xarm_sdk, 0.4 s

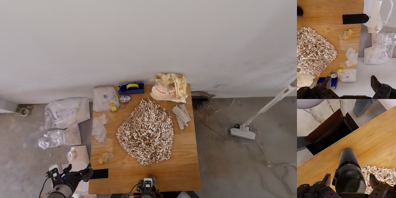R 219 21 187, 19 -11 -98, 53 85 1, 87. L 374 358 405, 46 -2 -89, 1 100 -2, 88. Camera 467 25 1280, 25 -1 -97, -3 -100 0
right.set_servo_cartesian([218.8, 21.5, 187.1, 179.5, 12.6, 148.2])
right.set_gripper_position(843)
left.set_servo_cartesian([374.4, 358.4, 405.3, -178.8, 27.6, -179.9])
left.set_gripper_position(850)

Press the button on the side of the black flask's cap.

right.set_servo_cartesian([219.7, 22.4, 184.8, 179.9, 0.2, 132.0])
right.set_gripper_position(848)
